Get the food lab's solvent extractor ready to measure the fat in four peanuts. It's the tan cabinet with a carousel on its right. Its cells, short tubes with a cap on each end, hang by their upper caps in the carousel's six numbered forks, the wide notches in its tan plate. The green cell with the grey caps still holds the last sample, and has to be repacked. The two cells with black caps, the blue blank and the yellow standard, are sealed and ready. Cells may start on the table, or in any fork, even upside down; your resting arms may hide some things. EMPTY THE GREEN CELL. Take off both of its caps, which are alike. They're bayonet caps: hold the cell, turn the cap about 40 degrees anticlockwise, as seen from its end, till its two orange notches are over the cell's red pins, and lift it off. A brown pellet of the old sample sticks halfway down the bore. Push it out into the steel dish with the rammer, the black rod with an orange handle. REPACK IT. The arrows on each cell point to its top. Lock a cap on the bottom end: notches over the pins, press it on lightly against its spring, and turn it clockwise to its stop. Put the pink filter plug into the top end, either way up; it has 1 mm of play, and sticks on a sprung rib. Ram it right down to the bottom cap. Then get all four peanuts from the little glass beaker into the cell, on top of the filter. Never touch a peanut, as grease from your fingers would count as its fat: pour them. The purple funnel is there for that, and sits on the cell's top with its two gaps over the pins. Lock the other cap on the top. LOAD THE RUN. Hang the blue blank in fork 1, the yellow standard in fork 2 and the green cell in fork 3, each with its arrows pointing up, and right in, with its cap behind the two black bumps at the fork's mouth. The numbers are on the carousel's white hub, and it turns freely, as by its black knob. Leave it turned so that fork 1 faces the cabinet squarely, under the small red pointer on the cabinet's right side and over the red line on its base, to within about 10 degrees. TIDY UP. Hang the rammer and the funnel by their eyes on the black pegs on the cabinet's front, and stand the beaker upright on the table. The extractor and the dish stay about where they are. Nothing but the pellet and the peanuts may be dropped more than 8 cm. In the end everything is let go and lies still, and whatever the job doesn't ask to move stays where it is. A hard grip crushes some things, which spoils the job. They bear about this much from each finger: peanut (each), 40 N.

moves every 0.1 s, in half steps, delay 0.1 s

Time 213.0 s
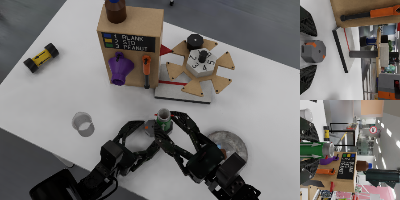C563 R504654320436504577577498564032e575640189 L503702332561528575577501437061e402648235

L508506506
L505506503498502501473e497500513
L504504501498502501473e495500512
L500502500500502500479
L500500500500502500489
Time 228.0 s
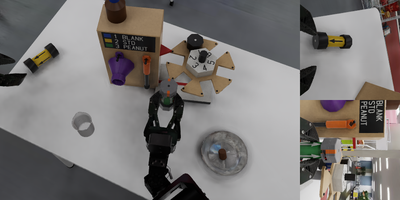C563 R512675349515504599599498485032e548649216 L398690375553569549569500427064e365611264

L484504509499496502500
L485504506
Re516492512 L487504506
Re516492512 L488504508499498502500
L488504508
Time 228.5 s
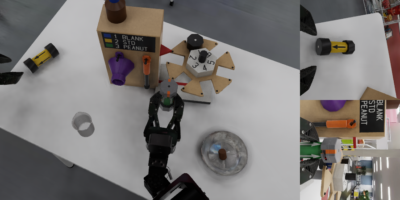C563 R512675349515504599599498485032e549649217 L395691377551570550570500429064e366611265

L491500505
hold
hold
hold
hold
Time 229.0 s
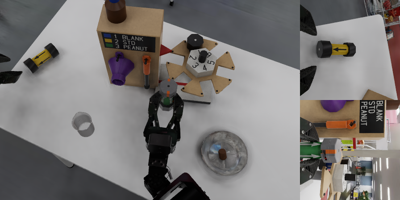C563 R512675349515504599599498485032e549648217 L394691378550571550570500429064e366611267

hold
hold
L508520512
L517536522
L521538523500498500500
L515528519
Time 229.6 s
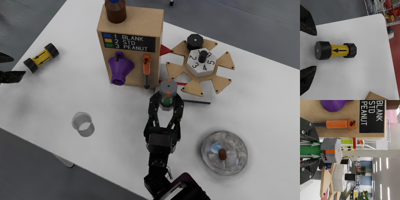C563 R512676349515504599599498485032e549648218 L396696381549571550571501429064e369613270

L514522515
L514518513
L515516508
L512514507
L512512507
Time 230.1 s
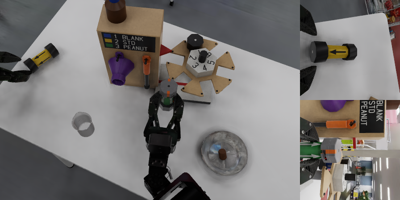C563 R512676349515504599599498485032e549648218 L399700384549571551571501430064e373617273

L510512508
L510510506
L510512506
L509508504
L506504500501500498470
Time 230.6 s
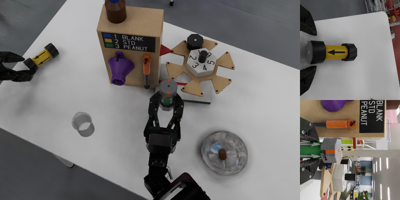C563 R512676349515504599599498485032e549648218 L400702386549571551571501430064e375619275

L504502499502500499470
L502504499500500500476
L502502499500500500489
L502502499500500500489
L504502499500500500489
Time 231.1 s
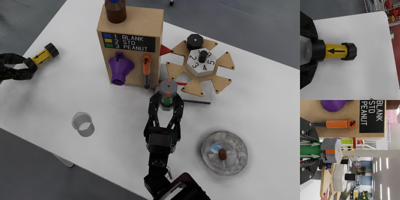C563 R512676349515504599599498485032e550648218 L400702386549570551571501430046e375619275

hold
hold
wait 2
R517502516498498499490 L499482498
R536502532 L499462498
R548500539 L497444505
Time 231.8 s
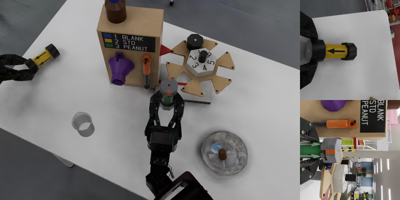C563 R515676352514505599599498486032e550648219 L401701384549571550571500430046e374618274

R544498538 L497438511
R536500532 L498460509
R532500524500498500490 L498480507
R528500503500482500490 L499492504
R533498483500470500490 L498492507
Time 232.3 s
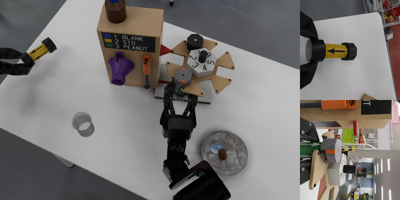C563 R522676358510505599599498490032e554645221 L401694385549571550571500430046e370614273

R543500476500468500490 L498490507
R540498481500466500490 L498492507
R542498488502466499490 L500492506
R548496493502468499490 L499496504
R537498498499482498490 L499496502
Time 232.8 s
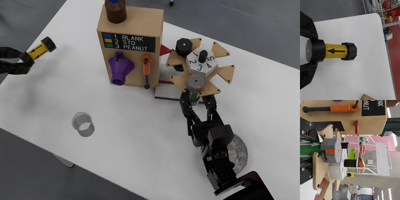C563 R531677353475505597597498525032e569640216 L401693385549571551571501430046e370614273

R532498504499486498490
R520498505500480500490
R531498506502484499490
R529496507500488500490
R521498507500490500490
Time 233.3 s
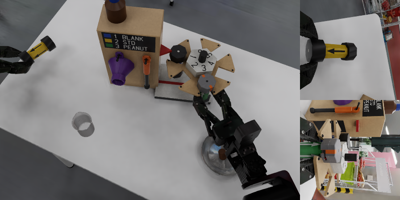C563 R536677353461505592592498539032e573637218 L401693386549571551571501430046e370614273

R517498508500490500490
R517500508500490500490
R517498508500490500490
R517498508501492502490
R512500507
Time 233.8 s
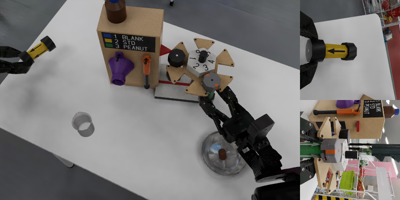C563 R539677354452505588588498548032e573636222 L401693386549571551571501430046e370614273

R507500504
hold
hold
hold
R502498501500500500514
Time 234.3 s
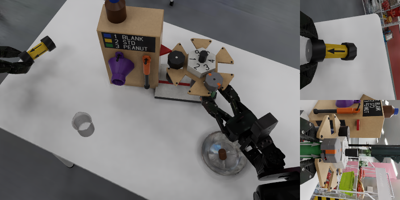C563 R540677354451505587587498549032e572636223 L401693386549571551571501430046e370614273

R501498502500500500513
R501500502500500500511
R498504499500500500505
hold
hold
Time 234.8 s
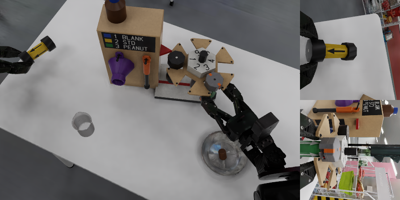C563 R540677355452504587587498549044e573636222 L401693386549571551571501430046e370613273

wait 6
R516498475 L517486495504512499490
R529496448 L532470489506526500490
R529500455 L523476492505520503490
R525492454 L522478490507520502490
R529480446 L531474483507526502490
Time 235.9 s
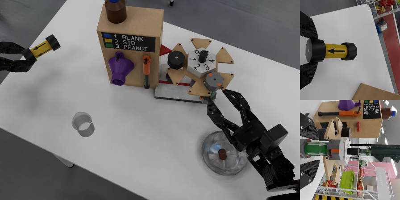C563 R545676346451504587587498549044e578634214 L407687383557568545559505419046e369611274

R535484445 L528472488507522502490
R529480446 L530468490509524502490
R530474444 L535466484509530502490
R528480457 L526474489507522502490
R513490480 L527478486507524502490
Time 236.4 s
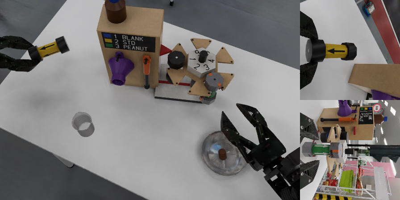C563 R553671332452505587587498549044e586630203 L415678380566566536539512409046e368608275

R501496496e497504488 L539476475509534504490
L540478472512536505490
L537486467512536507490
L534498459510536508490
L533504456511536509490
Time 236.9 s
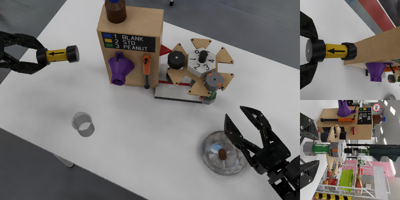C563 R553671332452504587587498548044e587630200 L425673372572566520506522403046e369607277

L533508454511536509490
L534506451509536510490e504510501
L536506451511536509490
L539502454512536507490
L537502453512534507490
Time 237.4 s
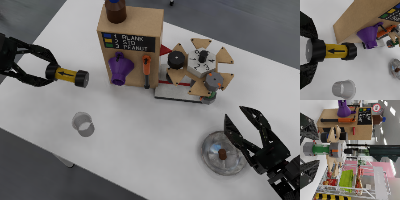C563 R553671332452504587587498549044e587630200 L434675359570572503471531409046e370607278

L535500453513534509490
L533498454515536510490
L533496456515534510490
L535492455517534508490
L535492455517534508490
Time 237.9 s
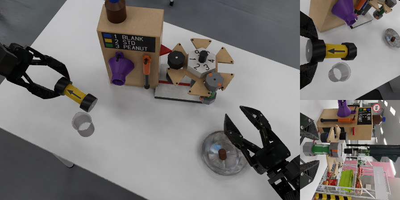C563 R553671332452504587587498549044e587630200 L443673347562578492442539429046e369605279

L533494454515534508490
L535494455517534508490
L536492459519534509490
L539492462519534509490
L545492469521532507490e510516506
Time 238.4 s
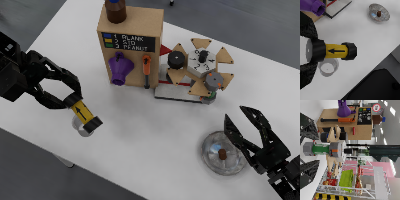C563 R553671332452504587587498549044e587630200 L451672336552585487420542457046e370604280

L548494472522532506490e514524506
L556494476524530504490
L558492484526530503490
L558494486526530503490
L560494485526528503490
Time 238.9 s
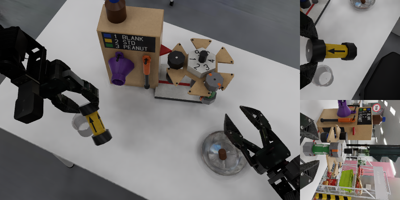C563 R553671332452504587587498549044e587630200 L463670331544590494410543491046e374609283

L560494485526528503490
L560494485526530503490
L564494491528528503490
L566494492528526503490
L572494499530524504490
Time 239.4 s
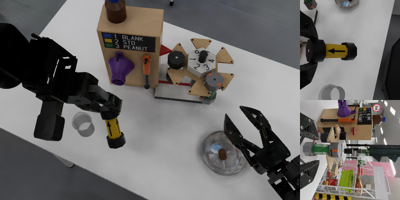C563 R553671332452504587587498549044e587630200 L476669329540592505410538521046e381616287

L577494508534520503490
L578494514534516501490
L575496517531514500490
L555498512521510500490
L555498512521508500490
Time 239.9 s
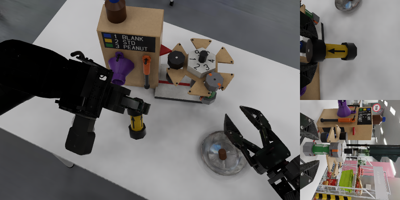C563 R553671332452504587587498549044e587630200 L494669333539588527414525544046e395625291

L565498524529508500490
L557496511522508498490
L555496510520508499490
L554498516523508500490
L553498510519508501490
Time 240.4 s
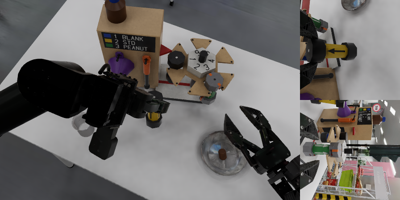C563 R553671332452504587587498549044e587630200 L507668339540580544417512554046e404630292

L535500507513504501490
L531498506510504499490
L529500507510504499490
L526498505510504499490
L523500502508502500490
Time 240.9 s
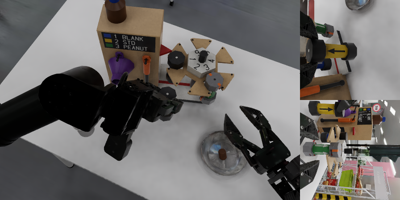C563 R553671332452504587587498549044e587630200 L513668341541576551418505558046e410632293

L519498503506502498490
L519498503506502498490
L518498505506502500490
L519500501504502499490
L517498502504502499490
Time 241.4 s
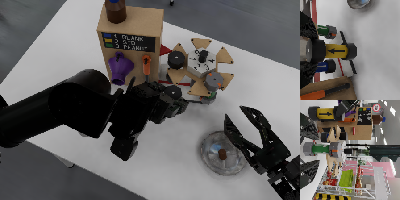C563 R553671332452504587587498549044e587630200 L517668342541573555419502559046e412633293

L511500501
L508498500
L504500499
L506500498
L506500498
L506500498
L504498499
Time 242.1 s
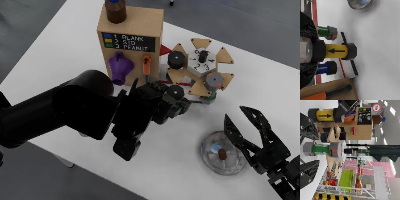C563 R553671332452504587587498549044e587630200 L518668342542572555420501559046e414633294

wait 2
L512498515501498498490
L524496529503494497490
L526498534
L523500529
L513500523
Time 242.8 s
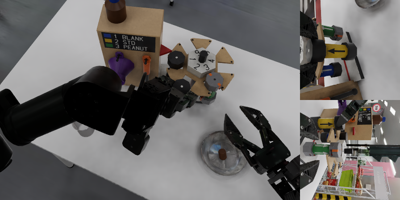C563 R553671332452504587587498549044e587630200 L523667349541571557418502557046e418633295

L513500517
L512502515
L510500514
L508500512
L507500509
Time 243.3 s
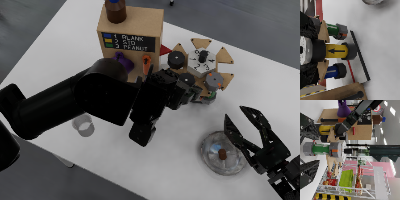C563 R553671332452504587587498549044e587630200 L526667352541571557418502557046e421632297

L504504507
L504508507
L505508509
L506506507
L503502503
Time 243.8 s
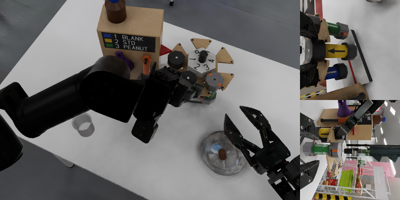C563 R553671332452504587587498549044e587630200 L527669354541571557418501557046e423631297

hold
hold
hold
L500500500500500500514
L500500500500500500513
L500500500500500500511
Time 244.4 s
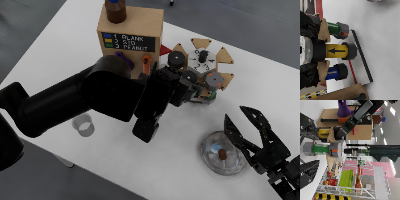C563 R553671332452504587587498549044e587630200 L527669354541571557418501557054e423631298

hold
hold
hold
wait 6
L484474480
L470448460
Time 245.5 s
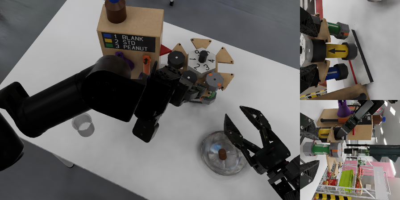C563 R553671332452504587587498549044e587630200 L526667352541571557418502557058e422632297

L462454452
L462474452
L465490456
L476492471
L480496479
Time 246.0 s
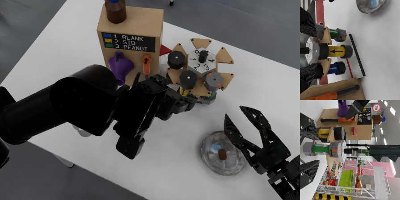C563 R553671332452504587587498549044e587630200 L519660341542571557418502558058e415633294

L480496479
L480498481
L484500486
L487500489
L489500491
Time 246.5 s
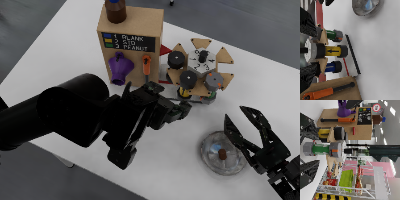C563 R553671332452504587587498549044e587630200 L515660337542571557418502558058e411633292

L489498491
L487498491
L489500491
L490500494
L494500500
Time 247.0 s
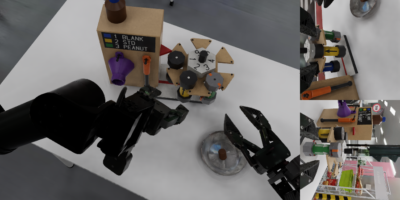C563 R553671332452504587587498549044e587630200 L513659334542571557418502558058e409634291

L497500503
hold
hold
hold
hold
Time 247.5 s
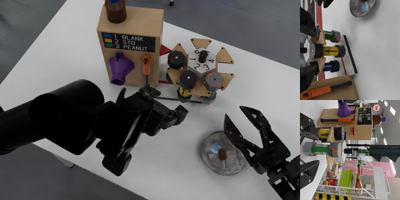C563 R553671332452504587587498549044e587630200 L513659334542571557418502558058e409634291

hold
hold
hold
hold
hold
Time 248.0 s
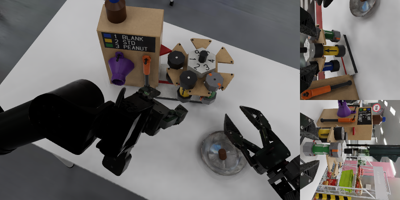C563 R553671332452504587587498549044e587630200 L513659334541571557418502557058e409634291

hold
hold
hold
hold
hold
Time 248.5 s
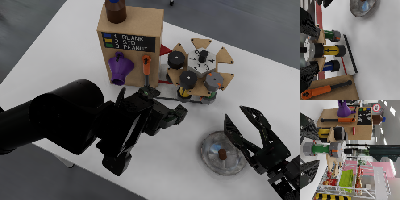C563 R553671332452504587587498549044e587630200 L513659334541571557418502557058e409634291

done
